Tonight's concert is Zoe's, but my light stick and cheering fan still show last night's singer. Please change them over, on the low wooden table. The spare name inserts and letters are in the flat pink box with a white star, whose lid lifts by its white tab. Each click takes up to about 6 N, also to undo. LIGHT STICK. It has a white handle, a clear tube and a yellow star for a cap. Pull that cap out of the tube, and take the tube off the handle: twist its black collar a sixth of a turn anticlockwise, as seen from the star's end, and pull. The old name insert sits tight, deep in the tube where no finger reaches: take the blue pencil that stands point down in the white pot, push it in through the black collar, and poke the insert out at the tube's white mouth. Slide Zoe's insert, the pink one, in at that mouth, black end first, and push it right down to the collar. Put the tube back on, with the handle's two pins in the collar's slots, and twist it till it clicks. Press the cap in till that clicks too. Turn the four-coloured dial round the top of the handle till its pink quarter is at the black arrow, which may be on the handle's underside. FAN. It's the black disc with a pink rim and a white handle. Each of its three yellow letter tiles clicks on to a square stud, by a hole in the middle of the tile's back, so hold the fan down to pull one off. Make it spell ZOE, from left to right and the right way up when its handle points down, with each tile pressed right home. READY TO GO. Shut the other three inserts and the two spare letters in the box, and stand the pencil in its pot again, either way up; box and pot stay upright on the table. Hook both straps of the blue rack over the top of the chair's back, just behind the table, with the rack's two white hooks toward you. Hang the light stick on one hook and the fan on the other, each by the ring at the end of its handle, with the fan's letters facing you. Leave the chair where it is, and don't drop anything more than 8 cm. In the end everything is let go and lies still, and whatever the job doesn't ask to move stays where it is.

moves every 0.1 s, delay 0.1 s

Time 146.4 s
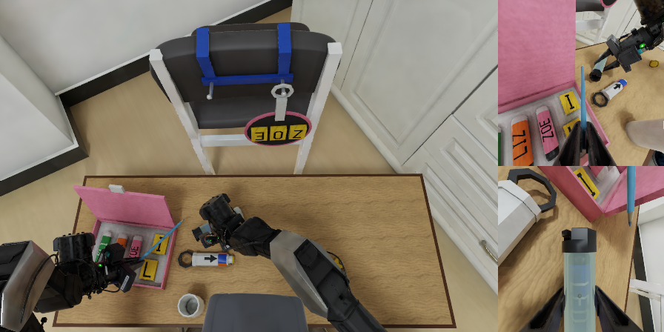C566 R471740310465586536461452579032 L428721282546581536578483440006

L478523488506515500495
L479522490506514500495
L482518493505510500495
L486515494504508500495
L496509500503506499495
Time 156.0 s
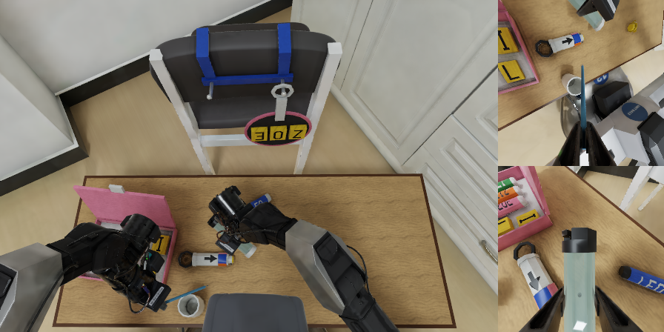C566 R482731300471595513560508579032 L451696253529589464585459468006

R507499496491515502490 L510473488493497513495
R509500494490517501490 L512468487494498515495
R509499494490517500490 L510468487495498517495
R509499494490517500490 L507478490498498515495
R508500493490517500490 L503490492499499514495
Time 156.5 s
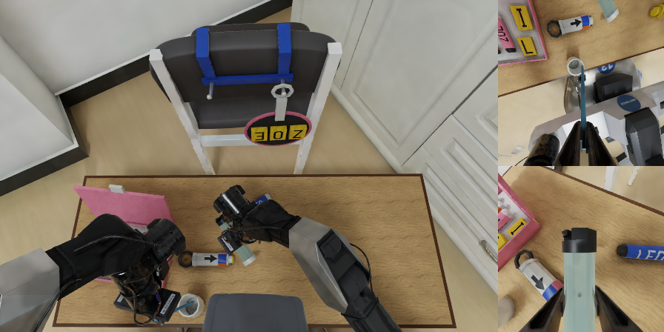C566 R485731297471595507579520557032 L454683246508589456596481479006

R508499494491517500490 L501497497500499508495
R509498494491517499490 L502499501
R509498493490517499490 L502499504
R508498493490517499490 L502499504
R509498493490517498490 L502499504
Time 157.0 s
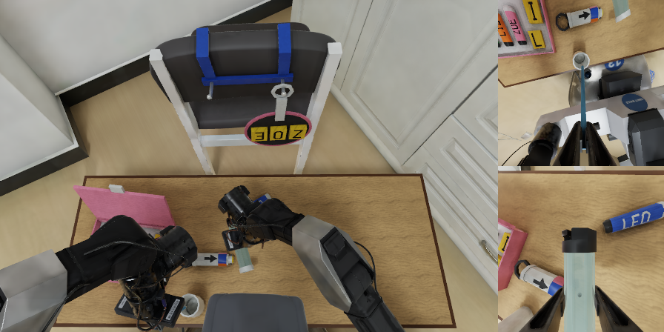C566 R488730294472596500593527525032 L453681244500589455598490481006

R509499493490517498490 L502499503
R509498494491517498490 L501500502
R509498494491517497490
R509497493491517497490
R508498493491517497490
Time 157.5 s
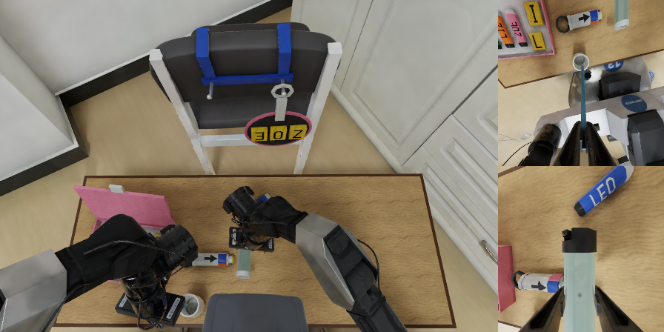C566 R492730290474596492596525490032 L454681245500590456598490481006

R508497493491517497490
R508498493490517497490
R508498493490517496490
R509498493491517496490
R508498493492517496490
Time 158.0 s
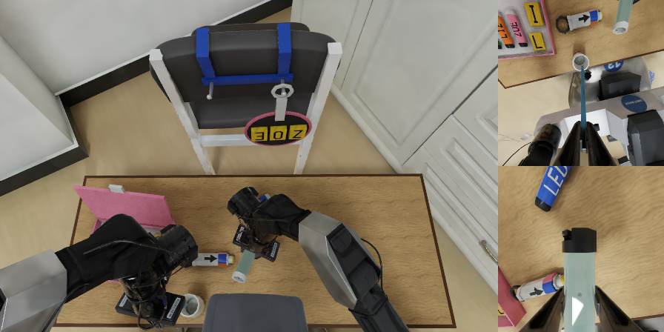C566 R495730287476596484589515456032 L454681245500590456598490481006

R509497493491517495490
R508496493491517495490
R508498493491517495490
R508498493491517495490
R509498493491517494490
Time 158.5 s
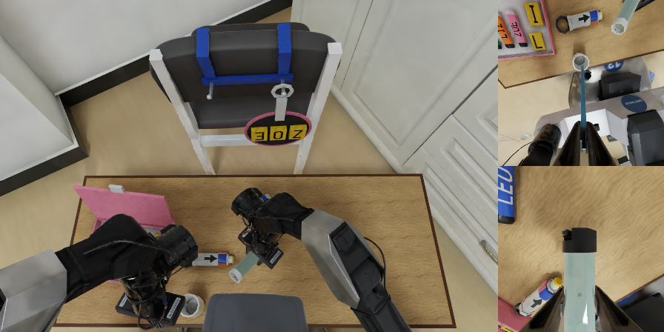C566 R498729283477595478571500429032 L454681245500590456598490481006

R509499492491517494490
R508499492491516494490
R509499492491516494490
R509500492492517494490
R509500493492517494490
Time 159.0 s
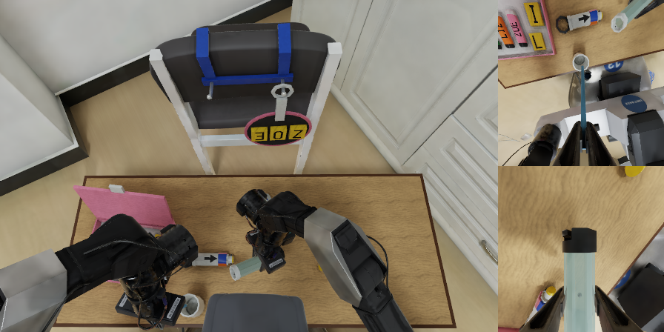C566 R502729279479593469542480411032 L454681245500590456598490481006

R508500493491517494490
R508499493491517493490
R508500493491516492490
R508500492491516492490
R508501492491516492490
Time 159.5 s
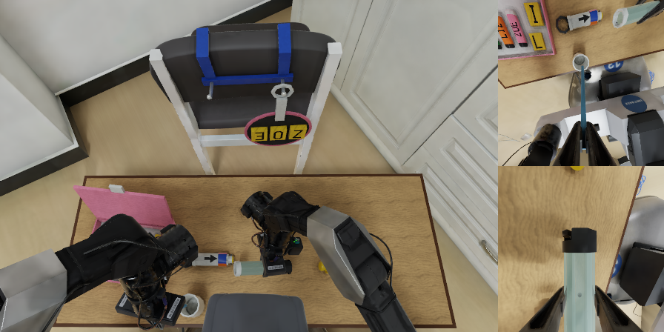C566 R505728276479591463513465407032 L454681245500590456598490481006

R508501492492515492490
R508501492492514492490
R506500494494510495490
R506499494494510495490
R506499493493513493490
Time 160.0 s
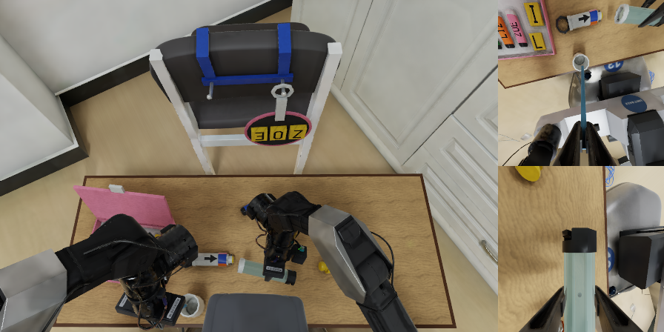C566 R507729273480588457484454413032 L454681245500590456598490481006

R505498495495510494490
R503499497497505497490
R502499498498503499490
R501499498
R501499499
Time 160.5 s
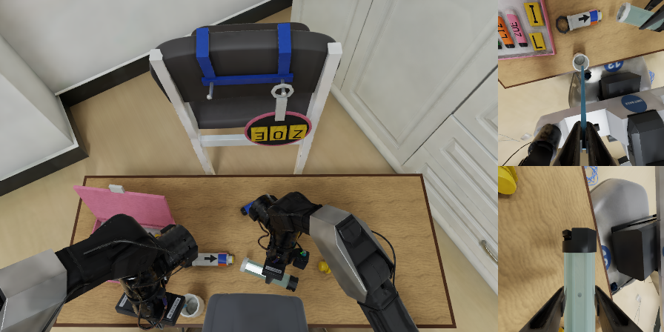C566 R508729272480587455473451417032 L454681245500590456598490481006

hold
hold
L499512498498499501495
L499524496496499502495
L498531495495500503495
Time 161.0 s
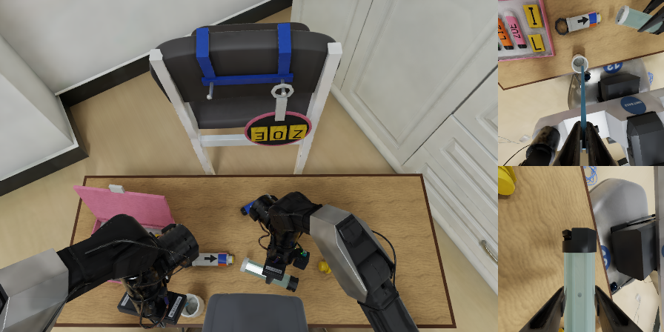C566 R508729272480587455473451417032 L455683246501590457598490481006

L497532496496500503495
L498532500
L498529501
L497519499
L497517498499500501495
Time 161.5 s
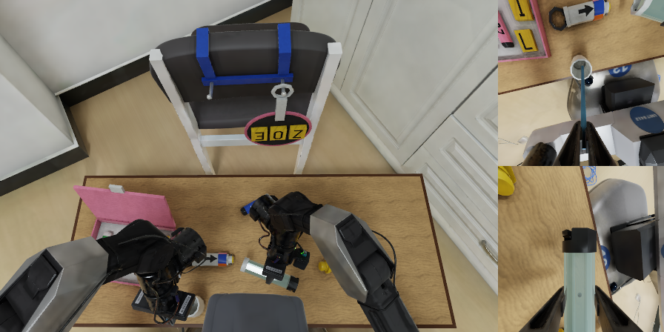C566 R508729272480587455473451418032 L455697246499589454598491481006

L498517499
L498516499
L497514499
L496509498
L496507497
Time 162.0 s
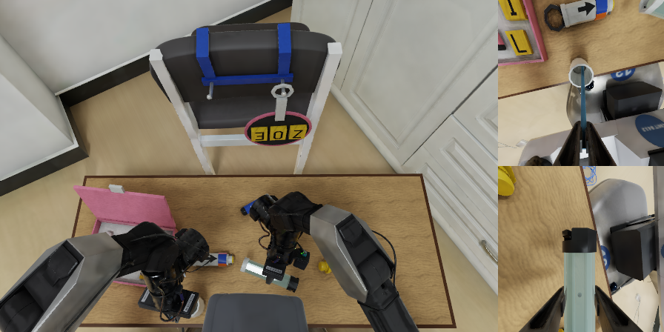C566 R508729272480587454473450418032 L456703248500589455598491481006

L497508497
L497508497
L497508498
L497508499499500500495
L497508499
